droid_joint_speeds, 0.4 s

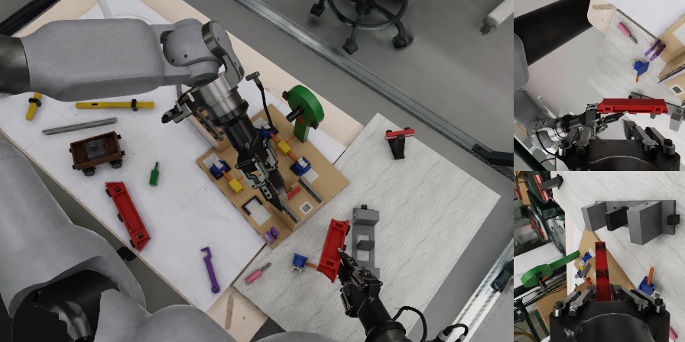R joints -83 69 17 127 130 -19 48, 335 29 112, 45 76 -46, -57 -15 -81, 20. L joints 114 16 -62 -106 100 -30 -62, 319 168 231, -18 -79 -59, 75 28 -60, 38. Camera 91 35 1016, 29 24 -93, 64 -77 0

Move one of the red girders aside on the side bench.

[0.01, -0.03, -0.05, -0.07, -0.52, -0.08, -0.43, 1.00, 0.00, 0.00, 0.00, 0.00, 0.00, 0.00, 0.00, 0.56]
